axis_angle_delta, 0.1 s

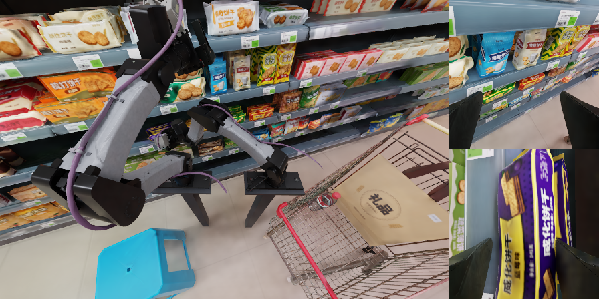R 332 368 -212, 25 90 -37, 54 19 82, 66. L 270 95 242, 95 -30 -9, -24 -89 38, 86. Camera -259 8 441, 61 2 -79, 1 -100 -1

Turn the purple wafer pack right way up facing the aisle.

right position: 0.3 -0.1 0.2; rotation: 0.00 -0.47 -0.88 1.0; gripper: 5.4
left position: 0.0 0.0 0.0; rotation: 0.06 -0.48 0.87 0.1; gripper: 8.7
